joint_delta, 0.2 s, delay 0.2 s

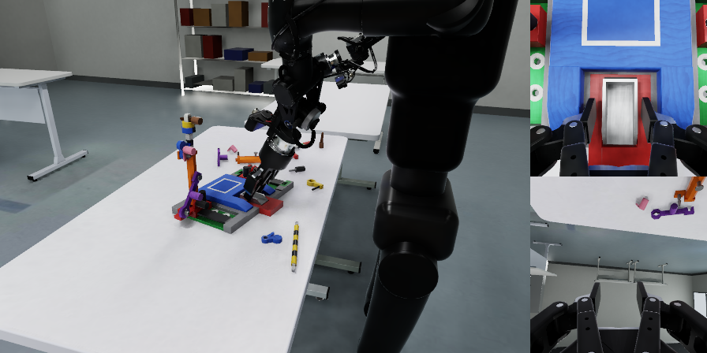R joints 87 -70 -41 100 102 19 4, 460 -349 235, 86 23 -46, -28 96 -5, 44. L joints -89 -3 45 -86 23 19 31, 387 93 36, 48 -7 -88, -18 -98 -1, 46. Camera 28 912 470, 34 -85 -40, -93 -37 0

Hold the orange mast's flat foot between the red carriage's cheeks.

R500500500500500500500501 L502500500498501506498501
